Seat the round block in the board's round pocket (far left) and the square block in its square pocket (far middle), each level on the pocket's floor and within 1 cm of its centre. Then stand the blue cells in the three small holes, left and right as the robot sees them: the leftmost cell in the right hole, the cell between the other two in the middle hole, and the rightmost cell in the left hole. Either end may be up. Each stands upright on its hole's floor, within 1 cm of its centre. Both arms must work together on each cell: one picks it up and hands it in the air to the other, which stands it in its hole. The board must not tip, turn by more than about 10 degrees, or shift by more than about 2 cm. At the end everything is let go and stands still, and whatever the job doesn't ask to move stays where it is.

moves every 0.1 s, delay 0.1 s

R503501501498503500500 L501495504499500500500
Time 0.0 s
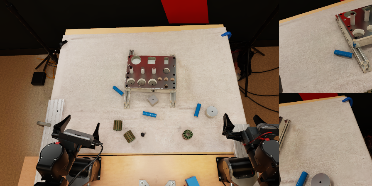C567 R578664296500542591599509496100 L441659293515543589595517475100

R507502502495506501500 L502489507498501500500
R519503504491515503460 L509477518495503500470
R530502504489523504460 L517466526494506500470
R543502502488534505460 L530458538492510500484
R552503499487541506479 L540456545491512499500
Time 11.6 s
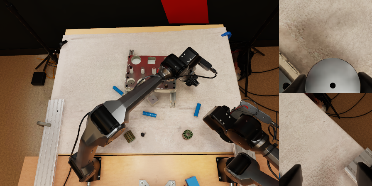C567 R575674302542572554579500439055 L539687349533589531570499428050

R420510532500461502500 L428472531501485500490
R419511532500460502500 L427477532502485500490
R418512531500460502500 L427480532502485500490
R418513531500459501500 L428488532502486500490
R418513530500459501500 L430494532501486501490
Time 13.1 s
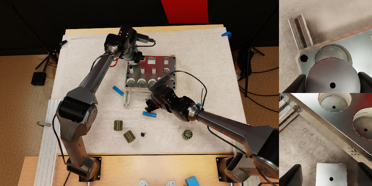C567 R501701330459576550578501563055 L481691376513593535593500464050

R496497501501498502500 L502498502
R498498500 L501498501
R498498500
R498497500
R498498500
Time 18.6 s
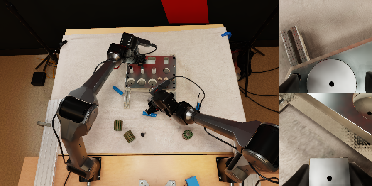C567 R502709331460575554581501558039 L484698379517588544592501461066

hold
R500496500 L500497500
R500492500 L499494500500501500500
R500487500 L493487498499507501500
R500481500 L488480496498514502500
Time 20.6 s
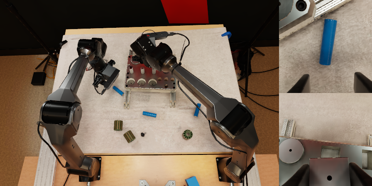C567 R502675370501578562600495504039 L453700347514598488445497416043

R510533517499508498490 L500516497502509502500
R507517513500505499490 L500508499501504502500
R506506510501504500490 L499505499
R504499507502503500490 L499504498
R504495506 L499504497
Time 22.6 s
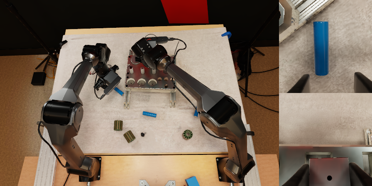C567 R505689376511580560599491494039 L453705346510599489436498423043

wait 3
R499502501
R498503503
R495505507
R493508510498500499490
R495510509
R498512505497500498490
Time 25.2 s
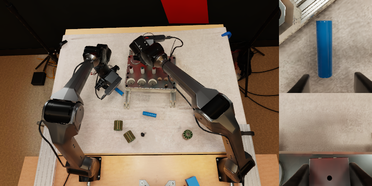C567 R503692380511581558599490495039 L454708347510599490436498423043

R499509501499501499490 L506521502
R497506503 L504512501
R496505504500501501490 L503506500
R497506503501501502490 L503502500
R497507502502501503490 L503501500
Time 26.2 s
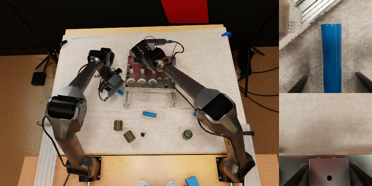C567 R503696380507578562600496493039 L456714347510599490435499424043

R499503500502500503490
hold
hold
hold
R499500500501500501515 L500500500500500500460
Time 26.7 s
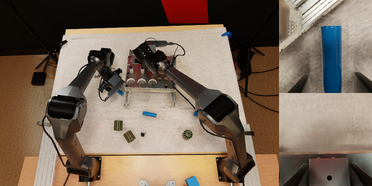C567 R503697380506577563600498493039 L456715347510599489435499424043

R499500500501500501515 L500500501500500500460
R499500500501500501513 L500500501500500500473
L500500501500500500484
R500503498 L500500501500500500484
R500503498 L500500501500500500484
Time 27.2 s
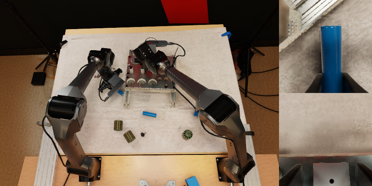C567 R502697381504576565600500493053 L456715347510599489435499424018

hold
R500497499 L500495500
R500492499500499499500 L500490500
R502480494502492500500 L505475498497496496490
R504468490504486500500 L509461496494492492490
R509458481508474500492 L522445489489485484490
R513454475511465501492 L533435483486478478490
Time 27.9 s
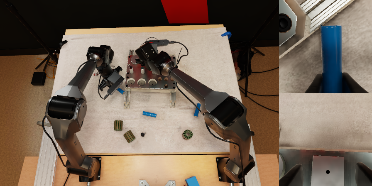C567 R503691377498575566600500503051 L458709347515598485437498422018

R518457464513457503495 L550435476485473471490
R519460457514452504500 L563438476486470467490
R520465450514449506500 L572449472487470465490
R519469446514448507500 L576460467487471464490
R517474441513448509500 L570471472491475467490
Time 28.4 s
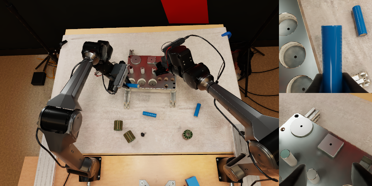C567 R513674360452563561580502560045 L480687337559579482470500405018

R516477438511448510500 L562476477494478471490
R507484439508451511500 L544481486497484479490
R500491441506453510500 L530485492499488484490
R487502452503462509500 L516488498500493491490
R478508463501470507500 L507491500500496495490
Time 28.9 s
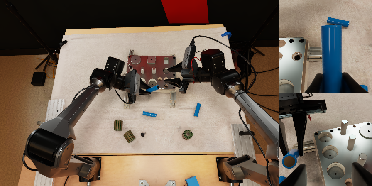C567 R517666336414547521523500597045 L500682328583556495495499400018

R473511480500482505500 L503491500501498497490
R471513490500490503500 L501492500
R477509497500495501500 L501493499
R483508500 L501493499
R491507501 L500494499
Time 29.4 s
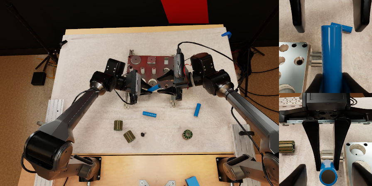C567 R508669329409541502503500600045 L502681329584554498498499400018

R495506502 L500496500
R497505502
R498505502
R498504501
R498504501
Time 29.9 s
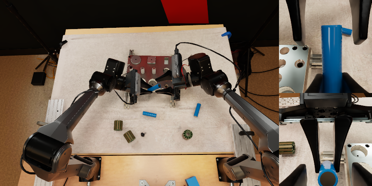C567 R506670329409541502502500600045 L502679329585553498498499400018

R498503501
R499502501
hold
hold
hold
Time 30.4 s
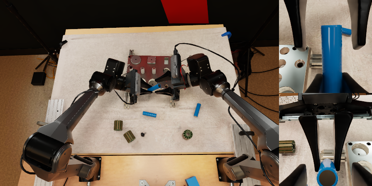C567 R506671329409542502502501600045 L502679329585553498498499400018

R500499501500500501460
R500499501500500501460
R500499500500500500470
R500499500500500500482
R500499501500500500482
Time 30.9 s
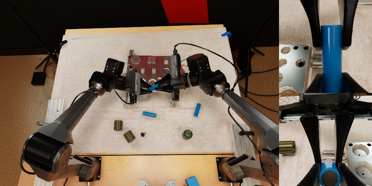C567 R506671329409542501502501600018 L502679329585553498498499400018

R500499501500500500482
L501500499500501500525
L501500499500501500525
L501500499500500500519
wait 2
L499502501
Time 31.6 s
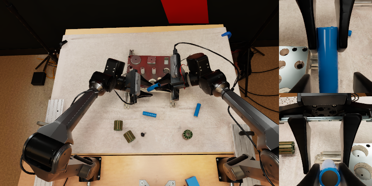C567 R505671330409542501502501600018 L502679328585553498498499400042

L499502501
R502500499 L495499501
R504499499 L491497501
R510497501500501497490 L482495498500501504500
R515494504500502493490 L475493495500502507500
R524492512499504485490 L473500488501504515500
R530491519498506477490 L473509482502505522500
R535497529495508468490 L481529475503507533500
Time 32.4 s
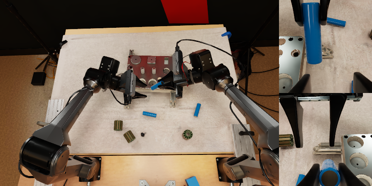C567 R510669332414551503505502600018 L495678326579561495495499400042

R538505535492509461490 L489543470504510540500
R535516536490509460490 L496552472505510540500
R531523534489509461490 L498556477506509537500
R524530527488508469490 L498553484504506530500
R518533521488506476490 L497548490502504523500
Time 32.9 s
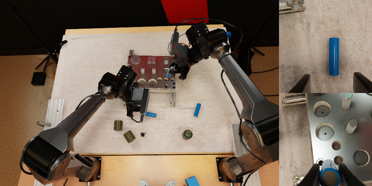C567 R523672348450587504519506598018 L492694315540591493480501402042

R510531512490504485490 L497534497501501514500
R505527507492502491490 L498523500501500507500
R503519503494501495490 L498514501500499504500
R501512501496501497490 L498509500
R501505500 L498507500
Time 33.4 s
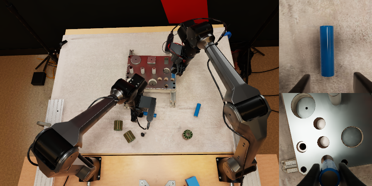C567 R527684353467594495525514596018 L492704313526596494477500403042

L498506500
L497506500
L498506500
R501500498 L498505500
L499503500
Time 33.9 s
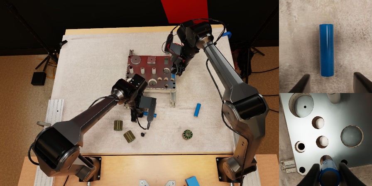C567 R527684354468594494525515596018 L492705313524597493478499403042

hold
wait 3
R499502498
R499503497499499500490
R498505496
R498505496
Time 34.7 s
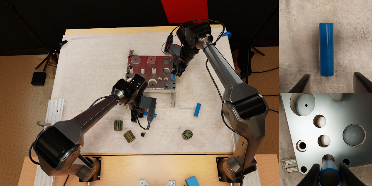C567 R527685353469595493525516595018 L492705313524597493478499402042

R498504497
hold
R499498502
R499498503
R499498503
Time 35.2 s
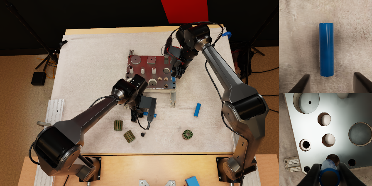C567 R527687351469595491525517595018 L492705313524597493478499402042

R499498502
hold
hold
hold
hold
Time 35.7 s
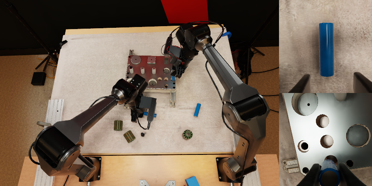C567 R526686352469595492525516596018 L492705313524597493478499402042

hold
R500503500498500500490 L502504500
R500505500 L504508501500501499500
R500508500497500499490 L505517502
R499511500497500499490 L506523502500502499500
R499511501497500499490 L505522501
R498509502497500499490 L504519500
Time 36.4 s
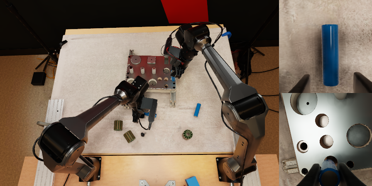C567 R526688352469595491525517595018 L493711313524597493477499403042

R497507504 L503510500
R497507505 L502504500
R498507503499500499490
R499506502501500500490
R500505501505500502490
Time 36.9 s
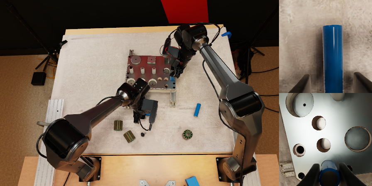C567 R526690353469595490525519595018 L493715314524597493477499403042

R501505500507500503490
R501504499509500504490
R501504498509500505490
R501505498509499505490
R501505497509499506490
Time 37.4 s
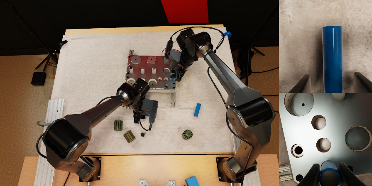C567 R526691352465594500525509596018 L494715314524597493477499403042

R500504498508499505490
R500504498507499505490
R500503499504499503490
hold
hold
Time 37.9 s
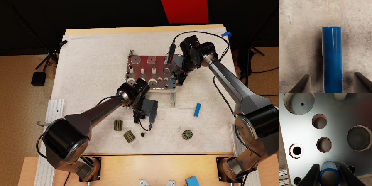C567 R526693351461592509524501597018 L494715313525597493476499403042

hold
hold
R499499500500500501514 L500500500500500500460
R499499500500500501513 L500500500500500500460
R499499500500500501510 L500500500500500500474
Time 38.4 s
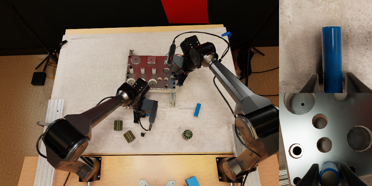C567 R526693351460591509524501597025 L494715313525597493476499403022

L500500500500500500483
L500500500500500500483
L500500500500500500483
R501497500 L500496500
R501493500 L500492499
R501482498501499502500 L501480502499498493490
R500472495501498505500 L503468504498497487490
R498460487503495513515 L507452510496495476490
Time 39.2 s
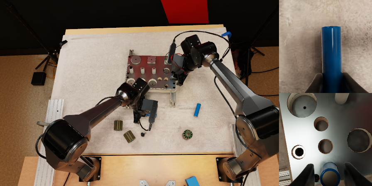C567 R526690350458590509523501597030 L494713313528596492477499403018

R496453479504493520515 L508443516495493468490
R492454466504490529507 L511437523495491460490
R488458458505488534500 L514434529495490455490
R479468458504488535500 L515439530497490457490
R473475460504488534500 L514445528498491461490
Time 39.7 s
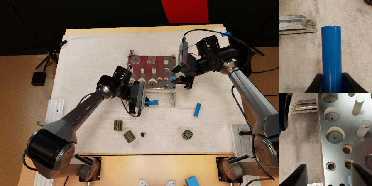C567 R523672339429570508513502599044 L498692321570571491488499401018

R468487470503491528500 L510459521499493472490
R465495479502493522500 L507469515499495479490
R466502489501495513500 L503480509500497488490
R469505495500497507500 L501487505500499494490
R477505499 L499491503
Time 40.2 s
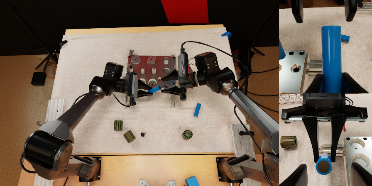C567 R511668329410543502502500600044 L502681328590544496496499400018

R484508500 L499492502
R491508501 L499492502
R496508502 L499493502
R498507502 L500493502
R498507502 L500494502
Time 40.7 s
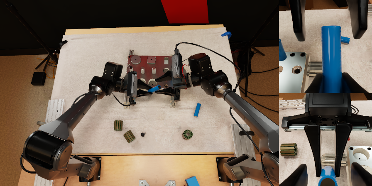C567 R506669328408540501501500600044 L502680328590543496496499400018

R498506502 L500496501
R498506501 L500498500
R499504501
R499502501
hold
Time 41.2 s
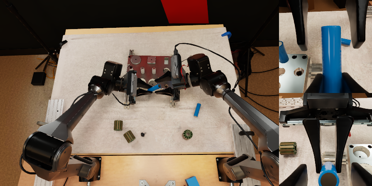C567 R506670329409541501501501600044 L502679328590542497497500400018

hold
hold
hold
R500499500500500500460
R500499500500500500460
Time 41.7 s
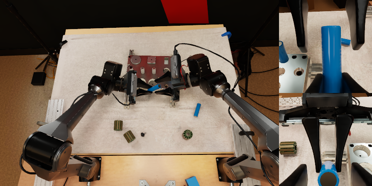C567 R506671329409541501501501600037 L502679328590543497497499400018

R500499500501500500471
R500499501501500500482
R500499501500500500482
R500499500501500500482
R500499501 L500500500500500500525
L500500500500500500525
L500500500500500500519
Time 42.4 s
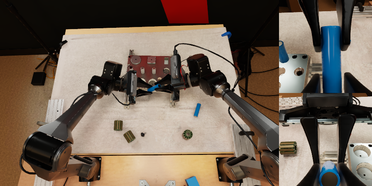C567 R506671329409541501502501600018 L502679328590542497497499400031

hold
hold
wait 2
R502498499 L495498500
R503498499 L491496500
R508496502499502496490 L481488501
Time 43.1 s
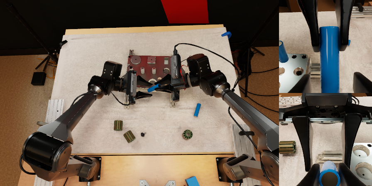C567 R506671329409542501501500600018 L501679328590543497497499400042

R513494504498503493490 L474480501
R519494513497507484490 L470472500
R523494520496510477490 L469468499
R524500530493513467490 L476471498
R524507536489516461490 L482476498
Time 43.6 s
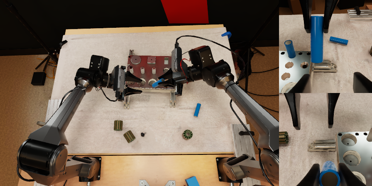C567 R510667335418557507508500600018 L491669329591542498498499400042

R520518536486516459490 L490486498
R517525531484516461490 L495493498
R513532523484513468490 L498498499
R511535517485511475490
R509533510487507483490
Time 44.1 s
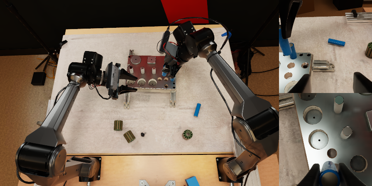C567 R516674351458590507529506596018 L488664328591542497497499400042

R506530505490505489490
R505521501493503494490
R504514500495502497490
R503507498497502498490
R503503497498502498490
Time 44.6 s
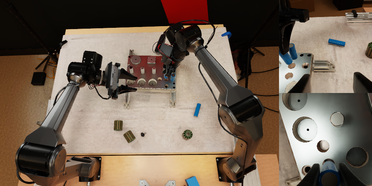C567 R517684354469595500534511594018 L487664328591542497497499400042

R503501497
R503501497
R503501497
R503501497
R503501497
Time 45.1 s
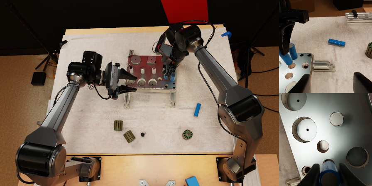C567 R517684354469595499534512593018 L487664328591542497497499400042

R502501497
R501500498
hold
hold
hold
